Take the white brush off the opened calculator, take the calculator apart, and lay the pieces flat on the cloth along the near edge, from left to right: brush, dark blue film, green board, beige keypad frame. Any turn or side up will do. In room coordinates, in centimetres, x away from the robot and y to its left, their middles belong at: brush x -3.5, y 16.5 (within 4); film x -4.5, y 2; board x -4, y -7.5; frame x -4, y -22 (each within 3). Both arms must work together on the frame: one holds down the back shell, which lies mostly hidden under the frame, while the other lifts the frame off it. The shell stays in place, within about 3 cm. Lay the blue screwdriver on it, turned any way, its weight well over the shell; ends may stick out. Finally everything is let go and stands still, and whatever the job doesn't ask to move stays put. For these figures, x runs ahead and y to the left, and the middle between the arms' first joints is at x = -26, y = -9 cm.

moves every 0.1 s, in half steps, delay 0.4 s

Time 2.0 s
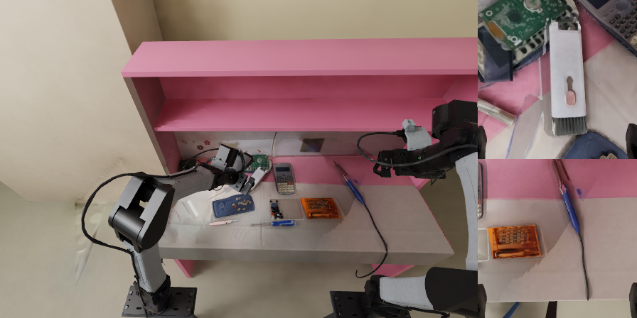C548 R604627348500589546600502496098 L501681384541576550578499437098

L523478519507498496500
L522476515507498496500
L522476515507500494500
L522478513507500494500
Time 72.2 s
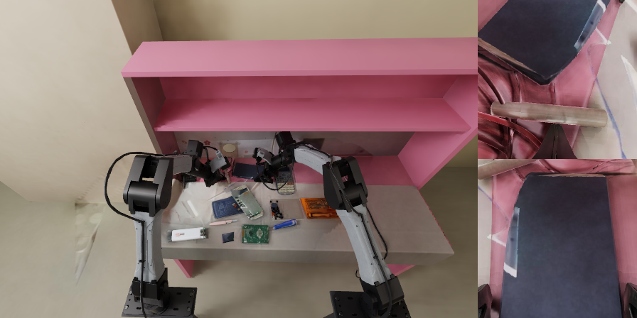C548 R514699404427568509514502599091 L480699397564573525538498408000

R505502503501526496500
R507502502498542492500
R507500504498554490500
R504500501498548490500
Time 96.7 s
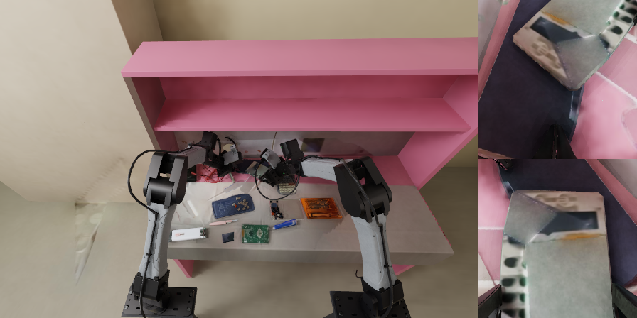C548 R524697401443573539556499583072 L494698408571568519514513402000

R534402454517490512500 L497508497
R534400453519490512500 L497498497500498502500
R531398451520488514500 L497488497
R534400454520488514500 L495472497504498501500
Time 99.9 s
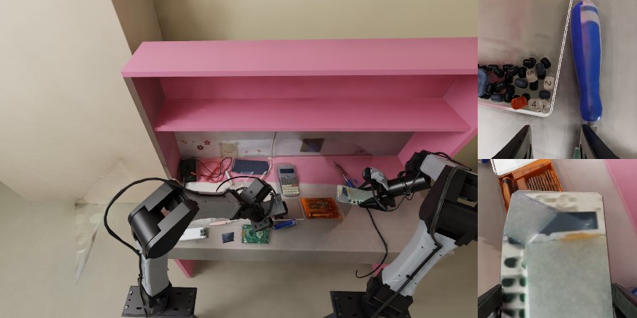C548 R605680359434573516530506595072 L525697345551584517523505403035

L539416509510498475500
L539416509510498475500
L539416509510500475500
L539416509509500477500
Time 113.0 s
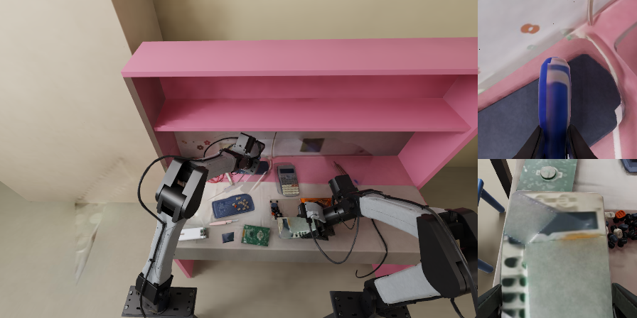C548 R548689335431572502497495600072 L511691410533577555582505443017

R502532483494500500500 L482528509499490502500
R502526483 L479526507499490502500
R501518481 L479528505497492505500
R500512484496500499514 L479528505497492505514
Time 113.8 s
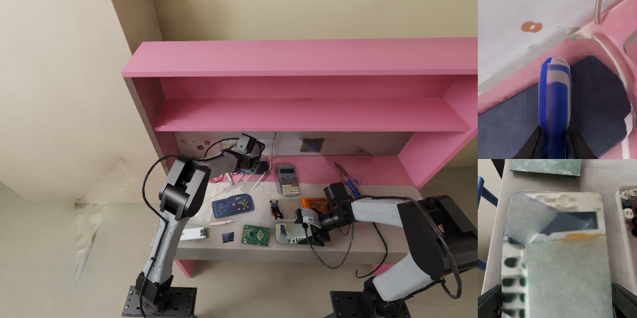C548 R548697334431572500500500600072 L511693411532577555583505444017

R500506492 L495514495
R501502496 L497512495
L497508495
L497508495
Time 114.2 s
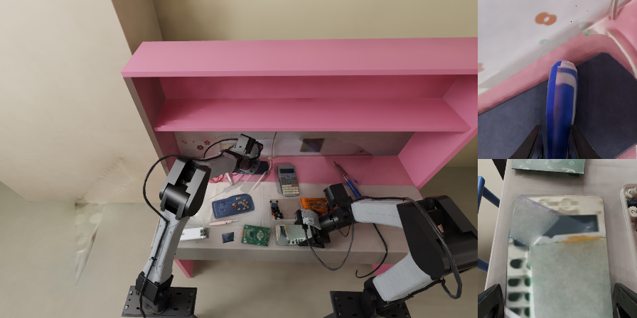C548 R548698332431572499500501600077 L509695412529578556585506447020

R500498502502500500510 L499506496498502500526
R500498502502500500510 L500502498500502500526
R500498502500498502505 L500500500500502500512
hold
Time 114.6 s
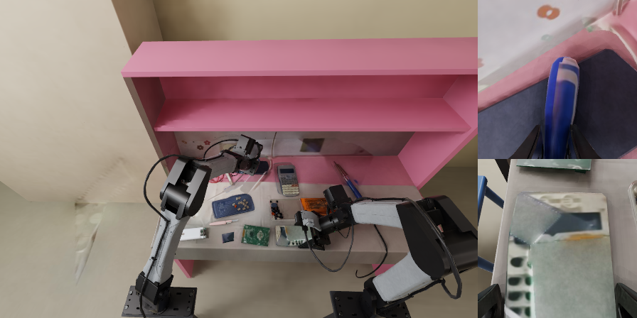C548 R548699332431572499500502600078 L509696412528578556585506448020

hold
hold
hold
R499498502
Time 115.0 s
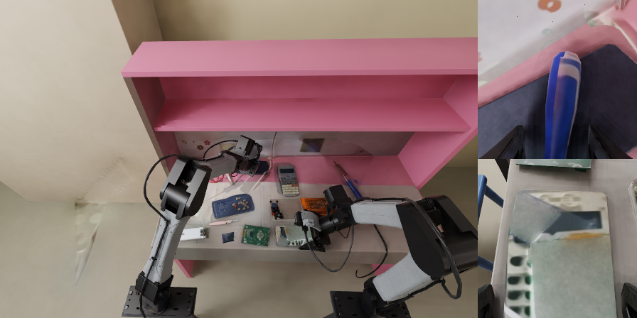C548 R548699332431573499500502600087 L508697412528578555585506448045

R497498503
R497498503
R497498503
R499498502
R499498504
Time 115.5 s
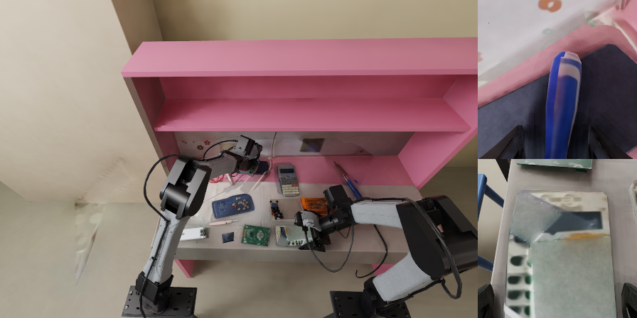C548 R548699331431573499499501600087 L508697412528578555585506448045

R499498504
R499498504
hold
hold
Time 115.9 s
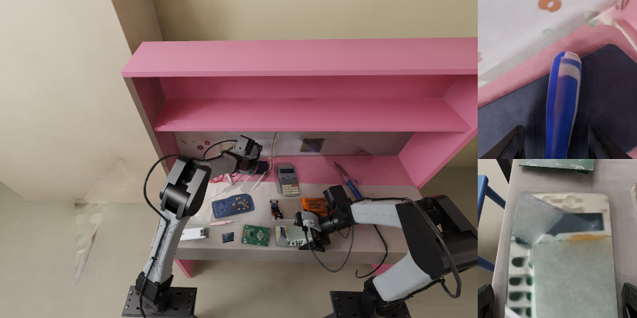C548 R548699331431572498499501600087 L508697412528578555585506448045

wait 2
R499492502502502501500 L502490501
R497486505505502503500 L502484501503500497500
R497466505507502504500 L503470505507500496500
R495448505510502506500 L506460507513500493500
R496432507512502507500 L505452505518500489513
R496428509512502507500 L502446501521500486513
R499432513510502508500 L496440493517502487506
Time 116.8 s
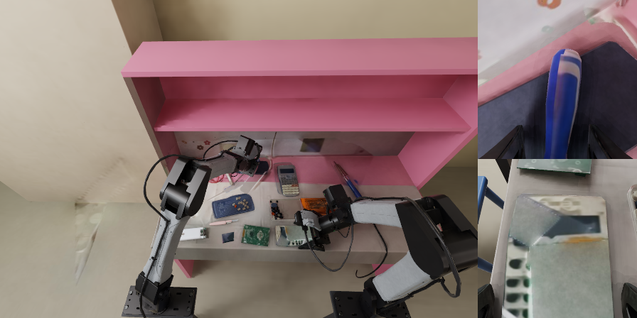C548 R547698332430572499498500600087 L508697412528579555585507448045

R503438520510502506500 L493436489516502488500
R511452536508504506500 L490440484514502488500
R516460549506504507500 L489448480512504489500
R526478570504506507495 L490454476508504490500
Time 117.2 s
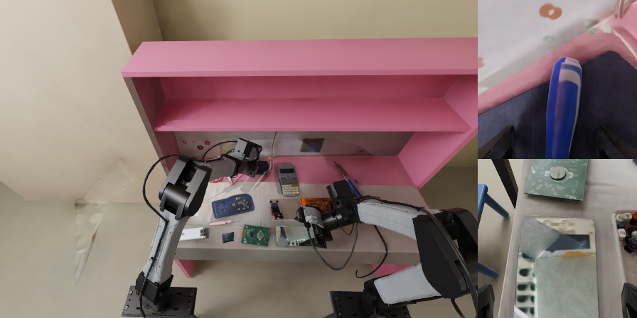C548 R547689332428570501498497600087 L508696412531574560585507448057

R531494583500506506495 L490456476508506490500
R535502592498506507494 L490454476510506489500
R536502596500504508494 L490452476510506489500
R537502598500504508494 L490452476510506489500
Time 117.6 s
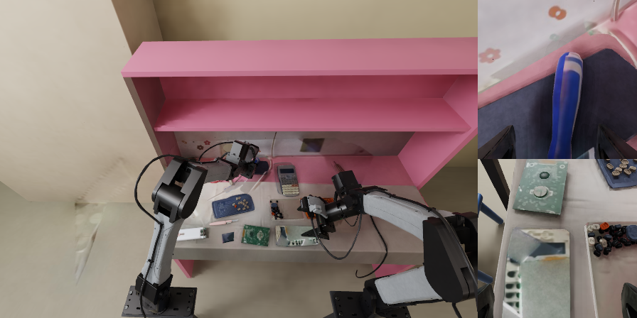C548 R549682338426568504501495600087 L506694410534570563585506448057

R538504596500504508494 L490454476510506489500
R531506591500504508494 L489454474510506489500
R525508584500504508494 L487454472508506490500
R516510572501502506494 L486452470506506490500
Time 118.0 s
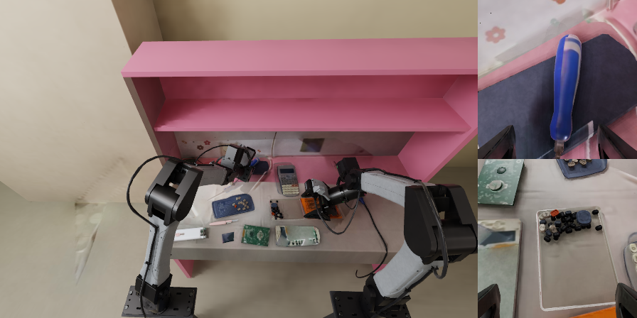C548 R554682354425565505506499600078 L503694406536568563585504447057

R512514563501498504494 L484448469508504490500
R508516556 L486446468508504490500
R506520556502496501500 L486448468506504490500
R505522554502496500500 L484446467506504492500
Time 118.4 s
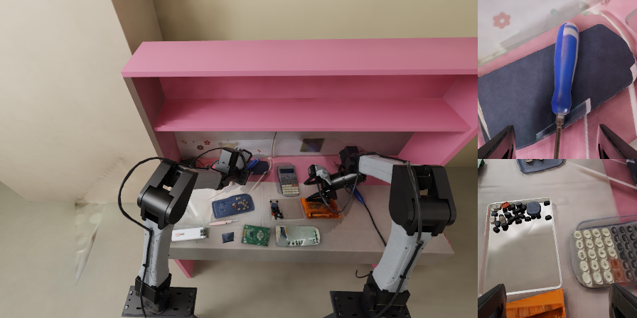C548 R559684370422563506509501600069 L500693402539567564584502446057

R503524555500496500500 L481444466506504492500
R502526549500496500500 L478436460505504495500
R500528543500496500500 L475430457503504495500
R499528527501496498500 L472428453503504497500
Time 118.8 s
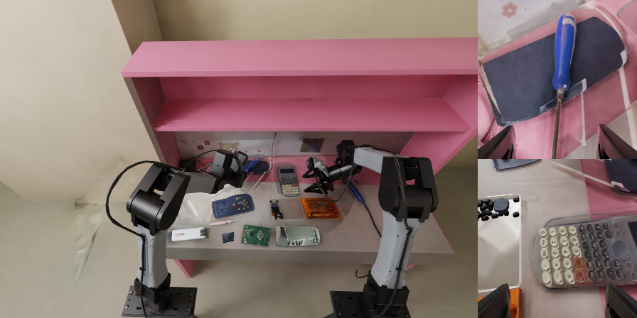C548 R560686380422562505507501600065 L496690397541566563584500445057

R499528515501496496500 L472430453505504497500
R499530504500496492500 L468436452501502498500
R500534502500496490500 L463440450500498500500
R502536500499496488500 L449436445498494500500
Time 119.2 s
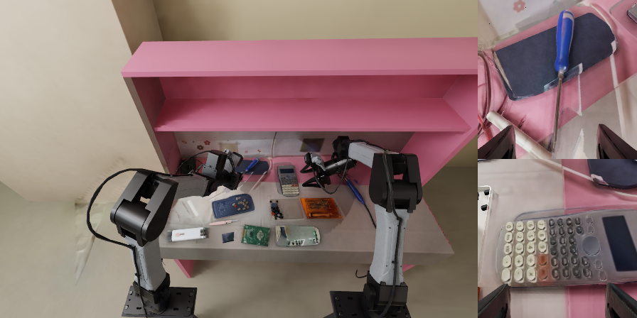C548 R560690388422562504505501600065 L492684391542566562583499445057

R501538498499496486500 L436432440497490503500
R500528498499496488500 L425430438497486503500
R498522499500498490500 L423432439497484503500
R496516501500498494500 L423440441495484505500
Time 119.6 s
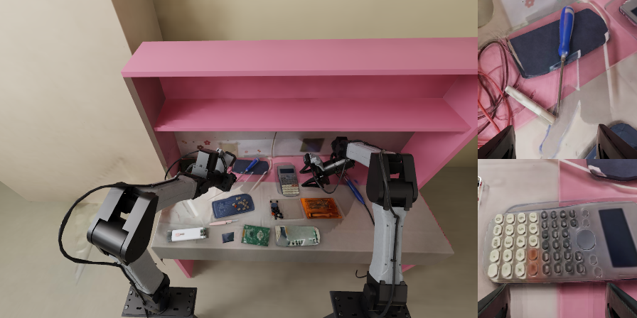C548 R561693390422563503505501600065 L485676383540568561584499446057

R498514499500498494500 L426444444495484505500
R497514497500498494500 L442450457499486504500
R497514497500498494500 L453450470505490503500
R497514495 L471456484507494502500
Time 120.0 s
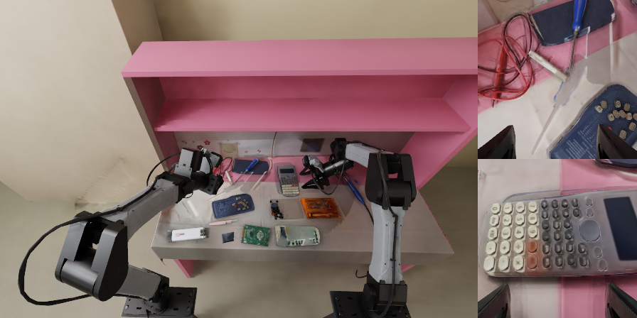C548 R561696389424565502504502600065 L473667372534574558588497452057

R499512494 L482462494509496502500
R500510494 L492464502510498500500
R500508494 L495464505510498500500
R500506494 L497466505510498500500
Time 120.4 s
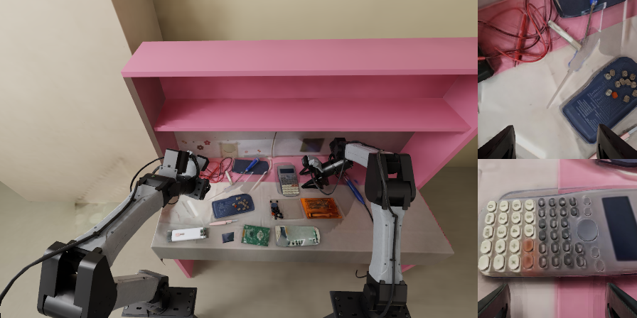C548 R561696390425566502503500600065 L463663364527579555591497459057

R499504496 L499466504510500500500
R499502496 L500464506510500500500
L500464506510500500500
L500470506510500500500
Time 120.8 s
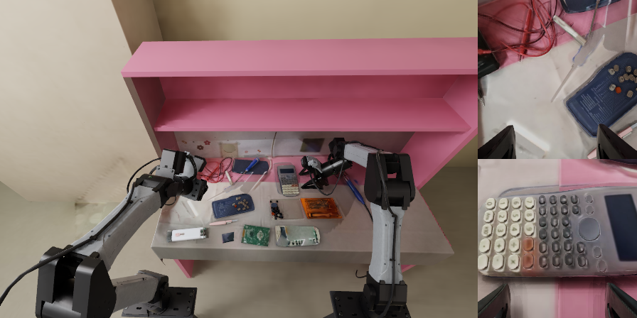C548 R561697390426567502503500600065 L461663363526579555592498460057

L500482502506500499500
L500494500
hold
hold
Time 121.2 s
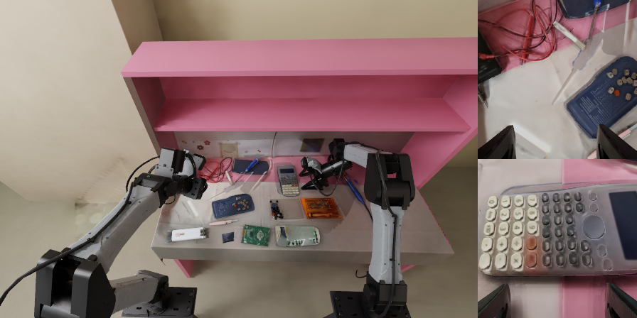C548 R561698389426567502503501600065 L461660363527578557592498460057

R494500501
R490502502
R486502503
R484502504
R485502506
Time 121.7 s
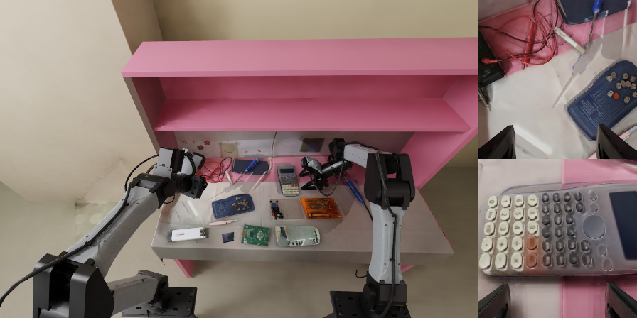C548 R561698389426567502503501600065 L461659363527577558592499460057

R485502508
R484500512
R485498514
R483496516
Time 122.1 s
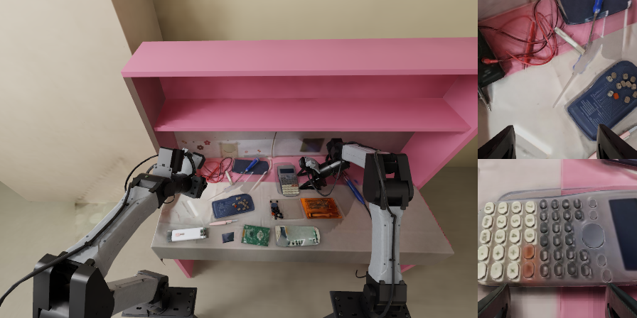C548 R559698390426567502503501600065 L461659364527577558592499460057

R483494521
R488492519
R494492518
R498492515
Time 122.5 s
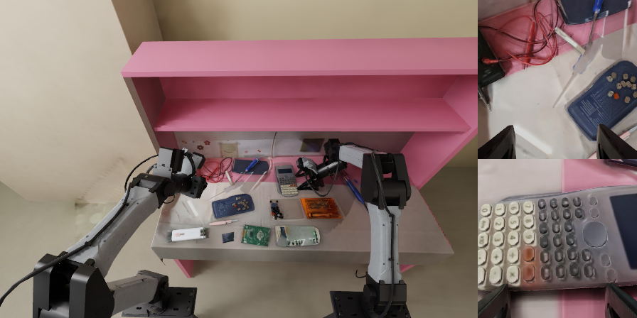C548 R557699389426567500503502600065 L461659364527577558592499460057

R498492515
R498492515
R499492515
R499492513
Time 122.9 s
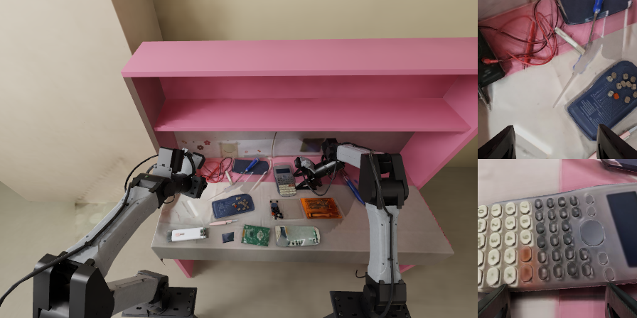C548 R555699390426567500503503600065 L461659364527577558592499460057

R500494508
R501496504
hold
hold
R505492503
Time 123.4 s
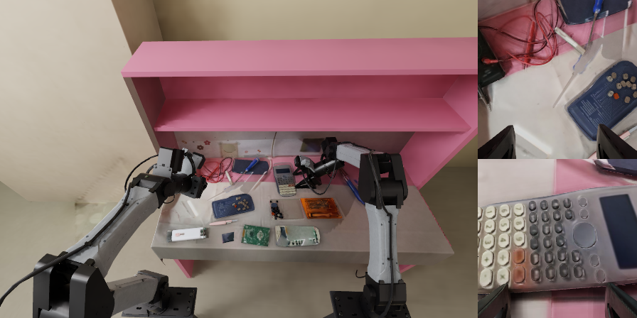C548 R555698392426567501503502600065 L461659364527577558592499460057

R509484504502500501500
R512476505505500505500
R513472503508498508500
R509460502510498514500
R507450504512498522500
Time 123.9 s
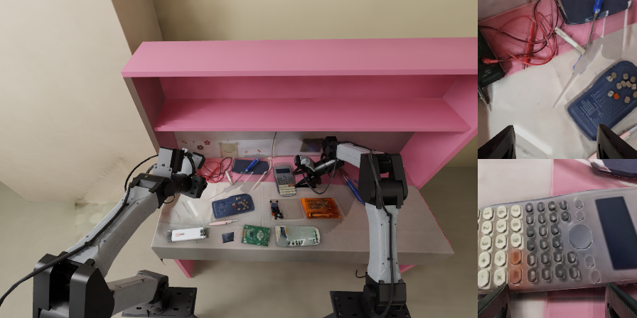C548 R555698393426567502503501600065 L461659364527577558592499460057

R509444502513500526500
R508440500513500528500
R509444485509506520500
R508448473505510513500
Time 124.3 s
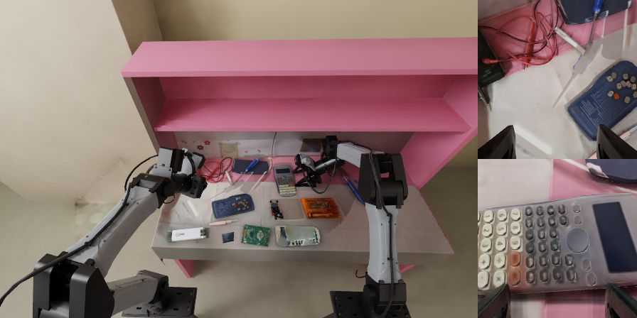C548 R555697393425566502502499600065 L461659364527577558592499460057

R510448465500512508500
R511448462498516507500
R513456462496516507500
R514460457493518506500
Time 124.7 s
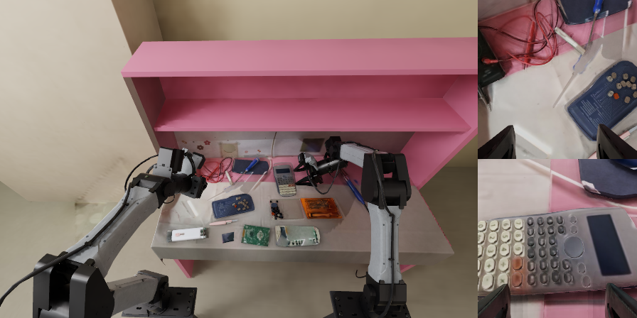C548 R555694392419559505503497600065 L461659364527577558592499460057

R515462459493518504500
R515462461493518504500
R518460463494518501500
R521462460494520500500
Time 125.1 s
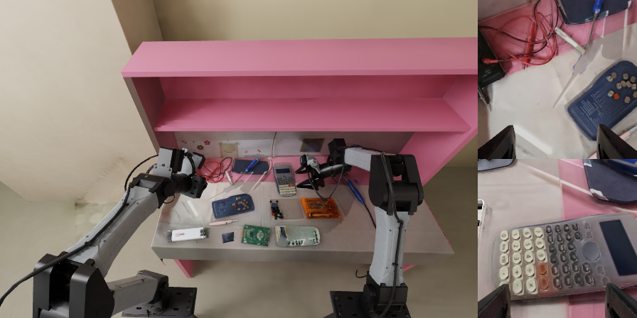C548 R555691387419558509509497600065 L461659364527577558592499460057

R528454454495520497500
R533446449497522495500
R535440448498522492500
R535440448500524492500
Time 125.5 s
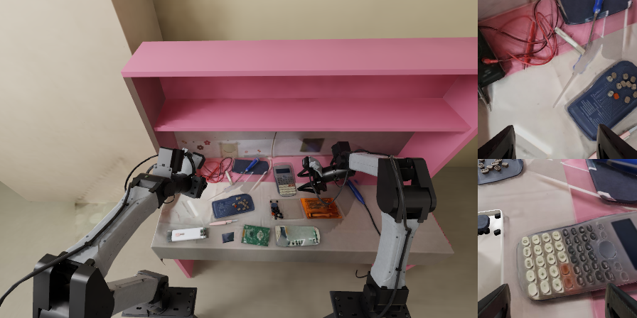C548 R555687381419558513516501599065 L461659364527577558592499460057

R535444448498522490500
R536450446496522491500
R530462455496520493500
R526476465497516495500
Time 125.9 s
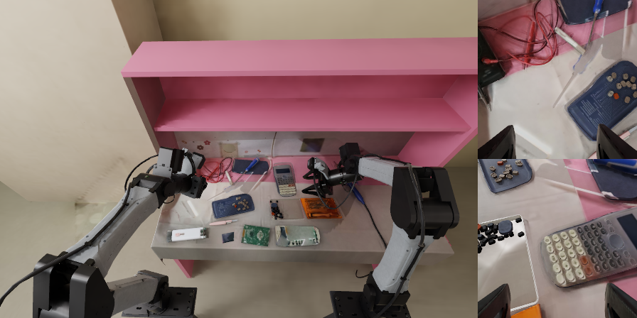C548 R558680374422560519524501597065 L461659364527577558592499460057

R520490474495512497500
R517498479495508497500
R514500482498506499500
R513498484
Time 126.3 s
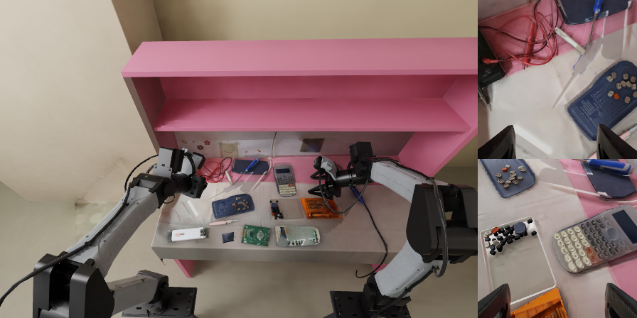C548 R561671368427563525532500595065 L461659364527577558592499460057

R513496484
R513496486
R510494491
R505498495
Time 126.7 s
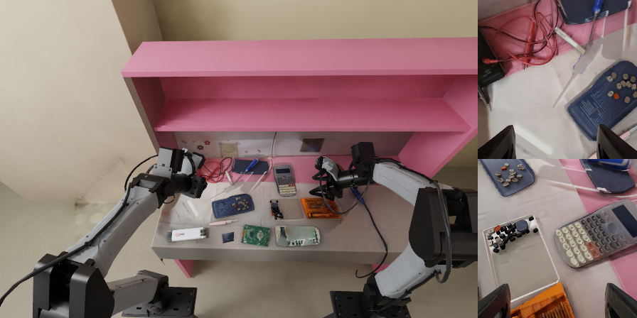C548 R562671367428564526535501594065 L461659364527577558592499460057

R503502495
R501502496
hold
hold
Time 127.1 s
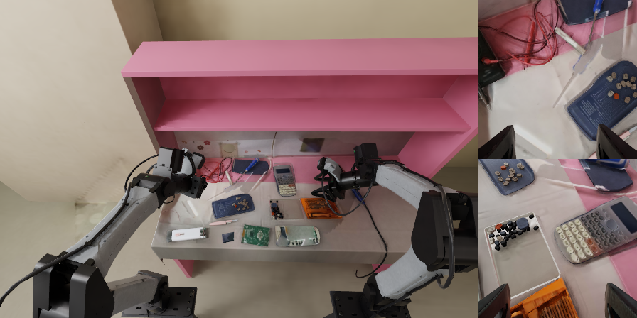C548 R563671366429564527536500593065 L461659364527577558592499460057

hold
hold
hold
L505506505500494500500
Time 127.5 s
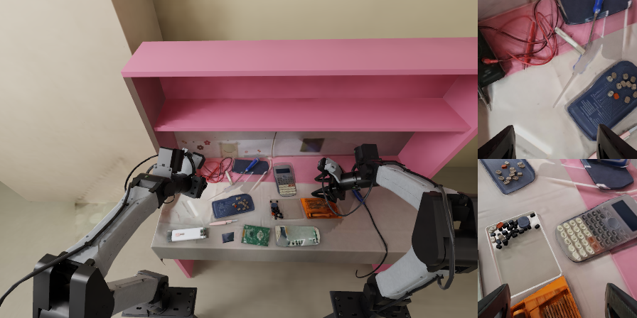C548 R563671365429565527536501593065 L461659364527577558592499460057

L508512508500490500500
L522530521500478500495
L536552528498470500495
L547584534494456500490
L547606538490444500490
L542620537490434500490
L536618538492428502491
L532594548498426500490
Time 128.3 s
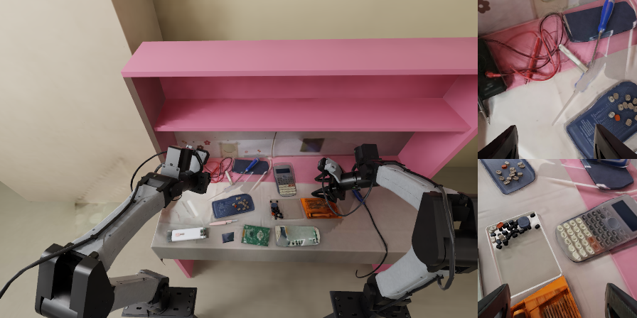C548 R563671365429565527536501593065 L466659369522573565595500468052

L531568558506428499490
L526550562506440499493
L517546553501454498500
L513542550496464499500
